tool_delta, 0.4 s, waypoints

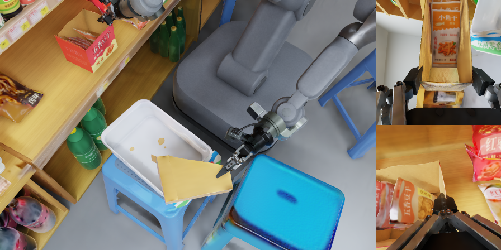R -307 832 893, -67 64 37, 49 0 87, 2. L 95 827 293, -74 8 -66, -4 98 17, 71. Camera 960, 2 88 48, 100 -2 0

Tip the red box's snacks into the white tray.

R511507500500500501498 L530491518512510531459
